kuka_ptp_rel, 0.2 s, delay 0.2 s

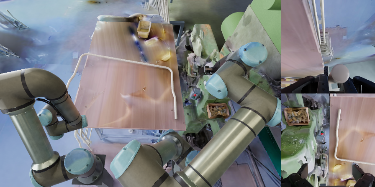R joints 44 -127 111 -96 -70 -42, 374 -337 462, 48 1 -88, 0 100 1, 88. L joints 110 -54 145 -240 -104 18, 461 513 118, 86 6 -51, 2 99 15, 18. Camera -167 2 1084, 56 0 -83, 3 -100 2

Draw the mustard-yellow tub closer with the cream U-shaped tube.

L: PTP_REL {A1 -0.68, A2 -1.09, A3 -0.47, A4 0.61, A5 0.65, A6 0.05}
L: GRIP(0.0)
